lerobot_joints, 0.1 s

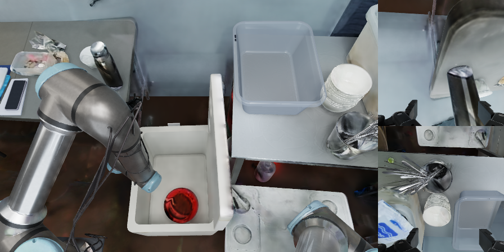R joints 44 -127 111 -95 -71 -41, 371 -463 1218, 48 -2 -87, 2 100 -1, 88. L joints 55 -34 125 -237 -46 -16, 639 342 780, 88 23 -41, -19 97 15, 87. Camera 6 -1 1728, 46 6 -89, 3 -100 -5
{"right_j1.pos": 44.3, "right_j2.pos": -127.3, "right_j3.pos": 110.8, "right_j4.pos": -95.3, "right_j5.pos": -70.6, "right_j6.pos": -40.7, "right_grip.pos": 100, "left_j1.pos": 55.1, "left_j2.pos": -33.9, "left_j3.pos": 125.4, "left_j4.pos": -236.7, "left_j5.pos": -46.0, "left_j6.pos": -16.4, "left_grip.pos": 100}

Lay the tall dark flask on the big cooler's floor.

{"right_j1.pos": 44.3, "right_j2.pos": -127.3, "right_j3.pos": 110.8, "right_j4.pos": -95.3, "right_j5.pos": -70.6, "right_j6.pos": -40.7, "right_grip.pos": 100, "left_j1.pos": 56.3, "left_j2.pos": -32.5, "left_j3.pos": 122.7, "left_j4.pos": -238.8, "left_j5.pos": -43.7, "left_j6.pos": -16.3, "left_grip.pos": 100}
